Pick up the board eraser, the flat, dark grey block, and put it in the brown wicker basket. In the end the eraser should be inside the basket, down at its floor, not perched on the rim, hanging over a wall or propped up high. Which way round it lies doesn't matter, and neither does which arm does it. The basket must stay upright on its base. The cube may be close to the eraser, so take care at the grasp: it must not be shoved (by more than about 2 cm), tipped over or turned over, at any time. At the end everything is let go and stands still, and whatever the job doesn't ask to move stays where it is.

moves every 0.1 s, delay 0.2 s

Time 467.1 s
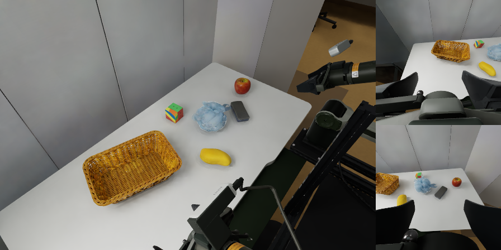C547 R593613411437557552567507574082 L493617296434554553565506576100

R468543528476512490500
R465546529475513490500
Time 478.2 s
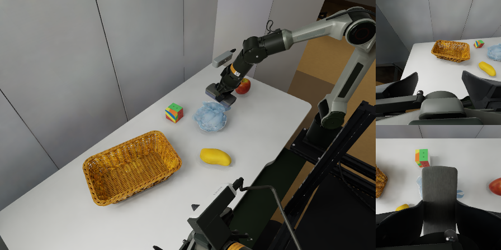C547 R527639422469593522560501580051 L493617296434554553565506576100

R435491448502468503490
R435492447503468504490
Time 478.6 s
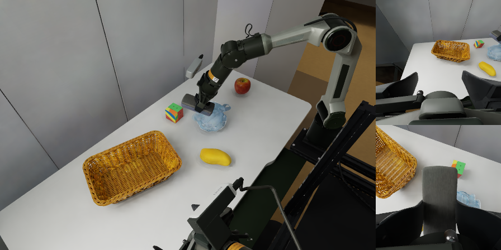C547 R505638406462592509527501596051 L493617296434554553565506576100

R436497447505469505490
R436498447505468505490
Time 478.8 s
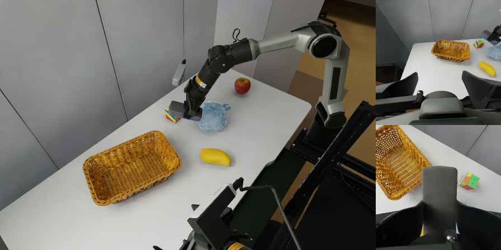C547 R494638398459591504509499600051 L493617296434554553565506576100

R442502450506470506490
R448505453505471507490
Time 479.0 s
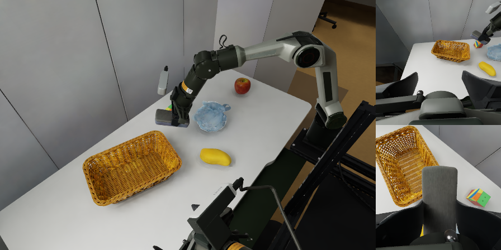C547 R483639389457590499492497600051 L493617296434554553565506576100

R458507461504476508490
R466507467503479508490
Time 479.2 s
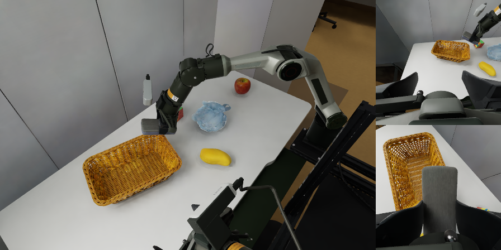C547 R473641382455589494475494597051 L493617296434554553565506576100

R476504476501485507490
R483500482500489506490
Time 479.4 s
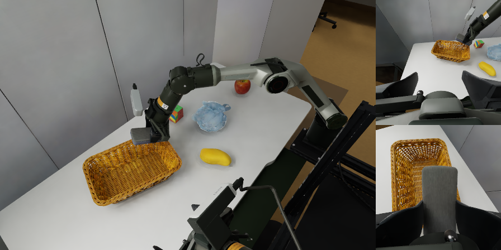C547 R466645376453588490463491592051 L493617296434554553565506576100

R490495488500494504490
R495491492500497503490
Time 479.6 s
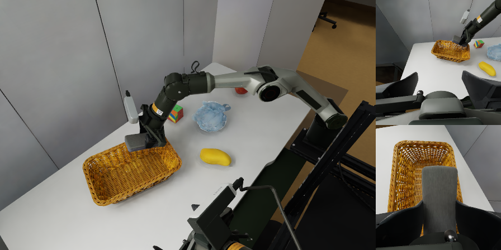C547 R462648373452587487456489589051 L493617296434554553565506576100

R498489494499498502490
R499489495
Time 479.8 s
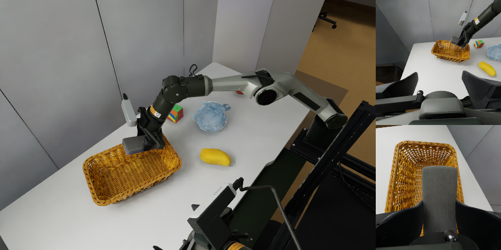C547 R461649372451586485453489588051 L493617296434554553565506576100

R499489495
R498489496
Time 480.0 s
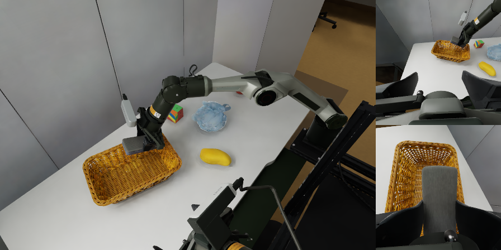C547 R461649371451586485453489587051 L493617296434554553565506576100

R499490496
R499492497
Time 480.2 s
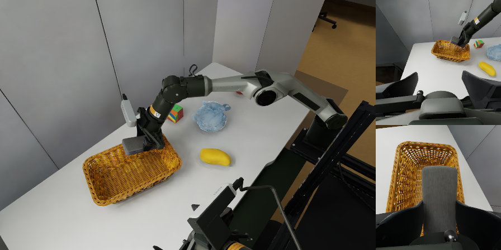C547 R461648371451586485452489587051 L493617296434554553565506576100

R500496498
R500497499
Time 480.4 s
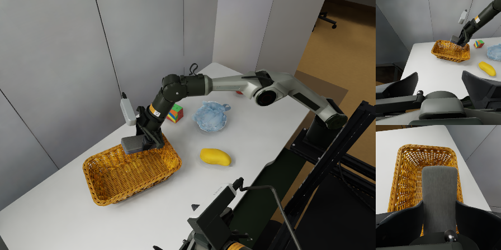C547 R460647371451585484452489587051 L493617296434554553565506576100

R500497500
R500498500
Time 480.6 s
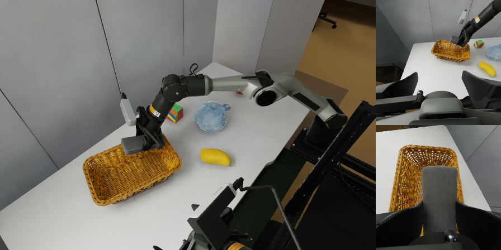C547 R460647370451585484452489587051 L493617296434554553565506576100

R500498500
R500498500
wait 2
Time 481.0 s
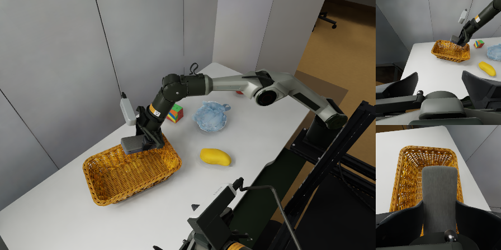C547 R460646370450585484452489587051 L493617296434554553565506576100

hold
hold
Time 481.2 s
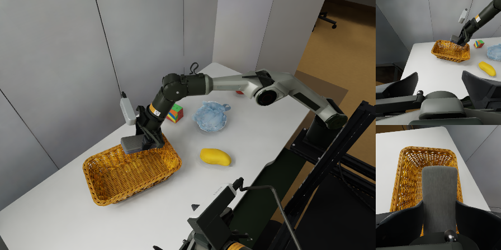C547 R460646370450585484452489587051 L493617296434554553565506576100

R498512499
R495522498501500499490
R494538497501499498490
R493551496501498497490
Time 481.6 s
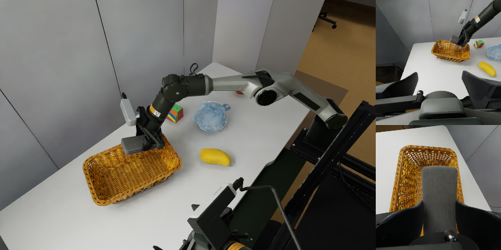C547 R460647370451585484452489587051 L493617296434554552565506576100

R495552498501498497490
R497547499501499497490
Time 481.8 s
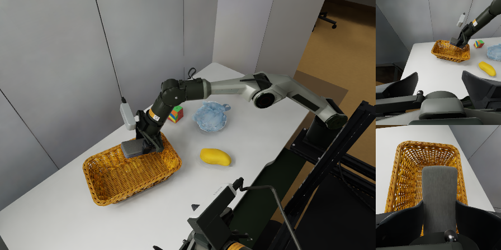C547 R460653369452586484451489587051 L493617296434554552565506576100

R497534501
R497526502
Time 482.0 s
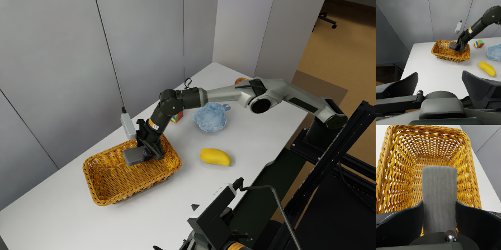C547 R460661369454587484450490586051 L493617296434554552565506576100

R498520502
R499517502
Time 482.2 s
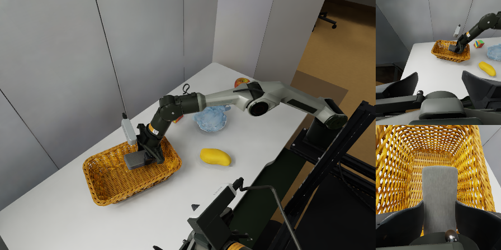C547 R459666369455588484449490586051 L493617296434554552565506576100

R499514502
R499510502
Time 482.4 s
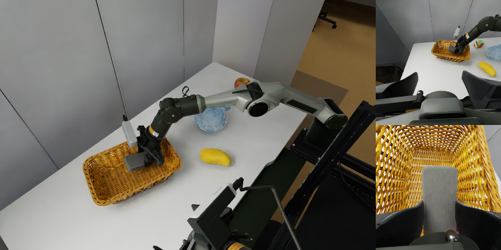C547 R459668369455588484449490586051 L493617296434554552565506576100

R499508502
R499507502
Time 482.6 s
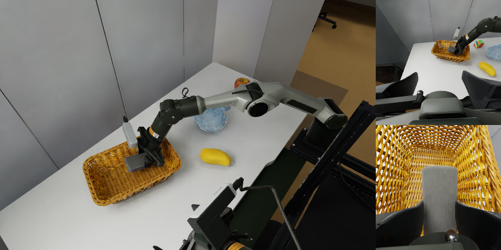C547 R459669368455588484449490586051 L493617296434554552565506576100

R499507502
R499507502
R499505502
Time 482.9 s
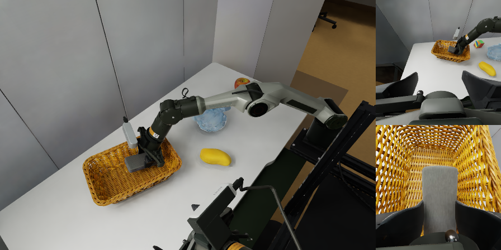C547 R459670368455588484449490586051 L493617296434554552565506576100

R499502502
R498499502
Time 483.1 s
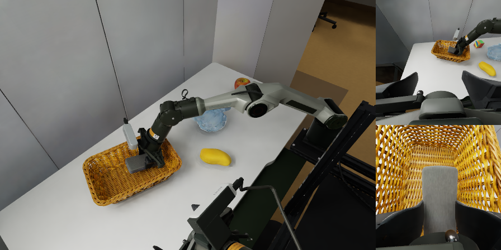C547 R460671368455588484449490586051 L493617296434554552565506576100

R499499502
hold
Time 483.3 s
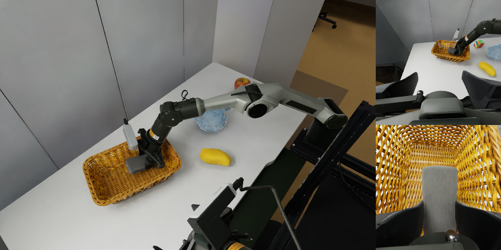C547 R460671368455588484449490586051 L493617296434554552565506576100

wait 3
R501500500500500500525
R501500500500500500525
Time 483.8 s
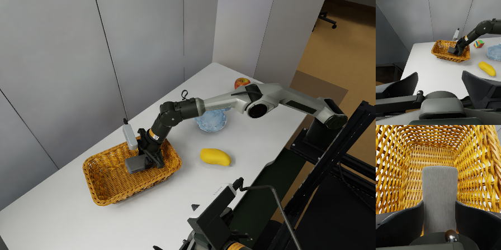C547 R459671368455588484449490586051 L493617296434554552565506576100

R500499500500500500520
R500497500
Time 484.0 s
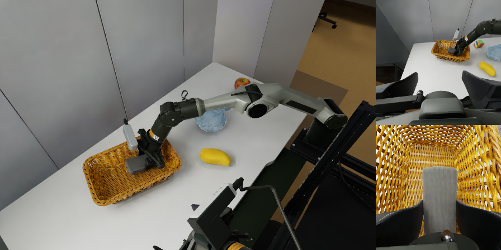C547 R459672368455588484449490586063 L493617296434554552565506576100

R500497500
R499497500
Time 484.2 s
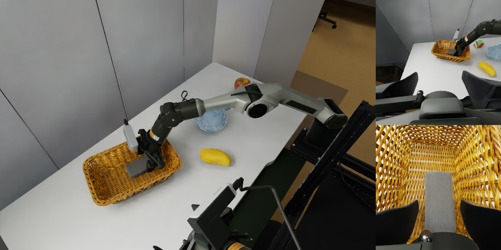C547 R460672368455588484449490586074 L493617296434554552565506576100

hold
R502494501
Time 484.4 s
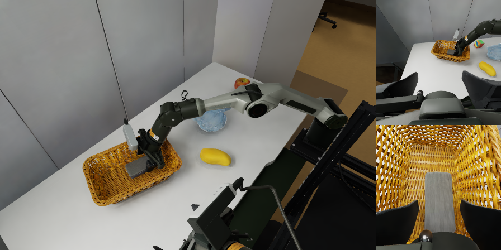C547 R459671368455588484449490586074 L493617296434554552565506576100

R505490502
R510477502500499498500
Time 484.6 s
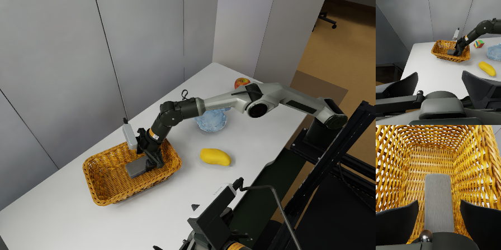C547 R459671368454587484450489586074 L493617296434554552565506576100

R514466502
R519451503
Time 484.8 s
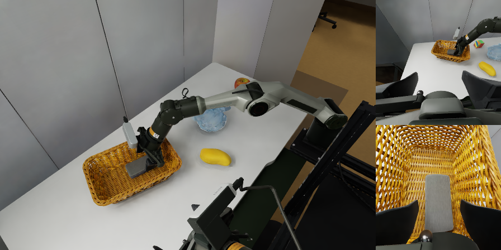C547 R459668369454587484449489586074 L493617296434554552565506576100

R522441503
R522443502
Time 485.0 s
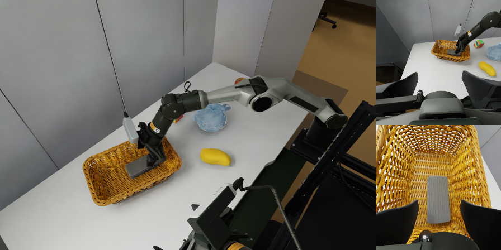C547 R461662369454587483449490585074 L493617296434554552565506576100

R521449502
R518465502
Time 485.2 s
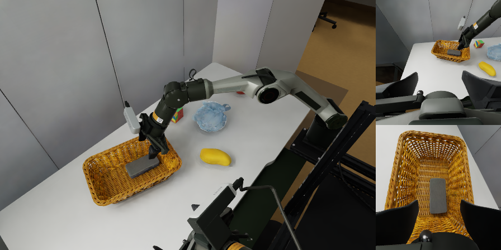C547 R464651370454587483449489585074 L493617296434554552565506576100

R515478502501501498500
R510492502
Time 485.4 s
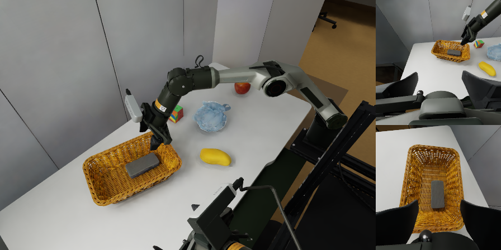C547 R466641370453586482448489585074 L493617296434554552565506576100

R506501501501501497500
R504505500
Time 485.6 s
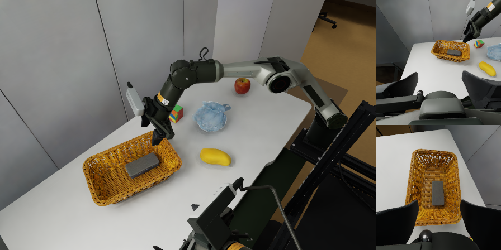C547 R468636370453586482449489585074 L493617296434554552565506576100

R503505500
R502505500
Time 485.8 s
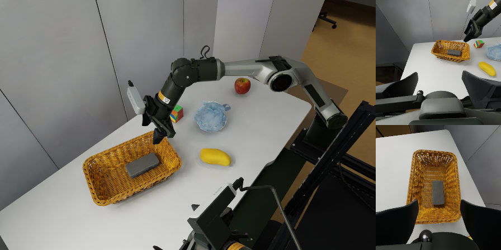C547 R469635370453587482449490585074 L493617296434554552565506576100

R501505500
R501506500
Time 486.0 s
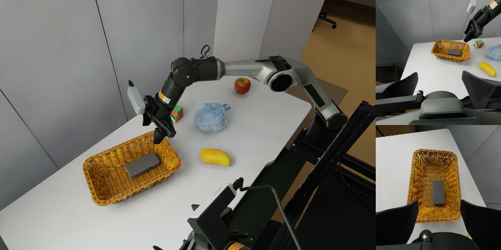C547 R469635370454587482449490585074 L493617296434554552565506576100

R501505499
R501503499
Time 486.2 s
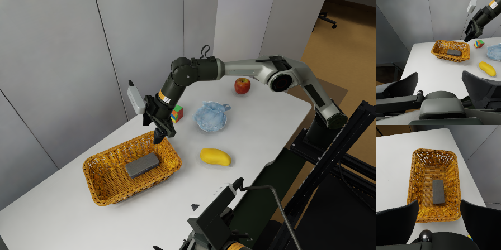C547 R469636371454587483449490586074 L493617296434554552565506576100

R500502499
hold
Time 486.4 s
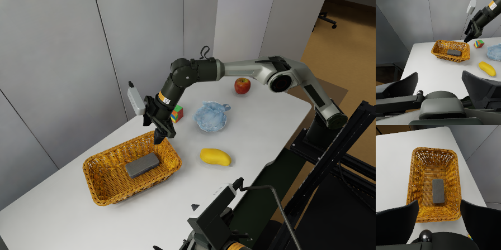C547 R469636371455588483449490586074 L493617296434554552565506576100

hold
hold
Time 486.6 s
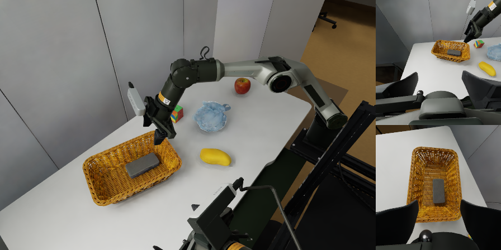C547 R469637370455588483449490586074 L493617296434554552565506576100

hold
hold
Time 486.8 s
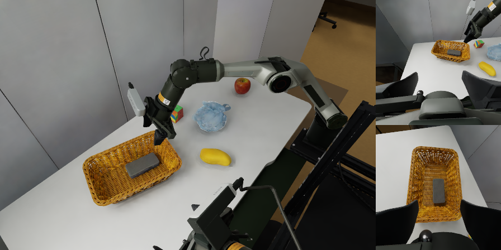C547 R469637370455588483449490586074 L493617296434554552565506576100

hold
hold
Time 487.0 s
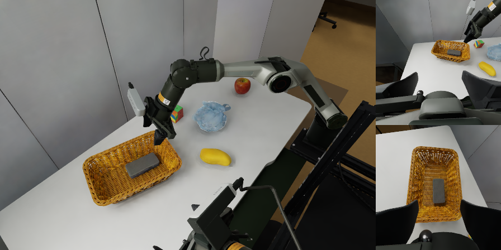C547 R469637370455588483449490586074 L493617296434554552565506576100

hold
hold
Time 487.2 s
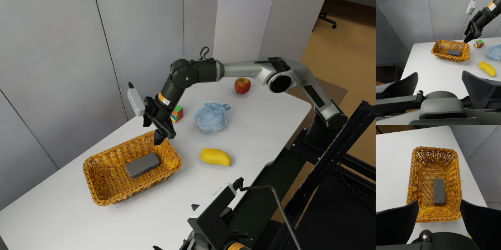C547 R469637370455588483449490586074 L493617296434554552565506576100

hold
hold
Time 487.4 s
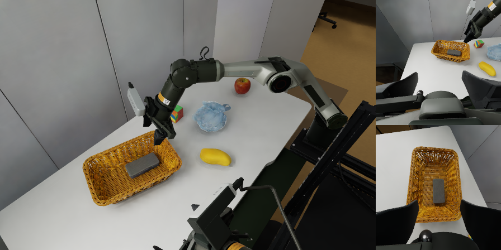C547 R469637370455588483449490586074 L493617296434554552565506576100

hold
hold
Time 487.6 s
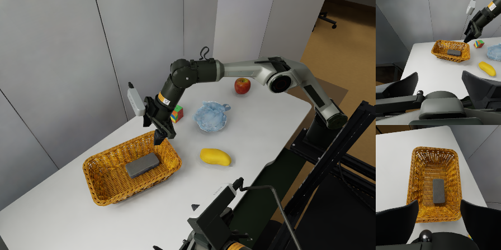C547 R469637370455588483449490586074 L493617296434554552565506576100

hold
hold
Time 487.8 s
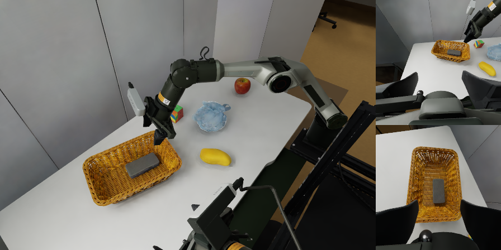C547 R469637370455588483449490586074 L493617296434554552565506576100

done
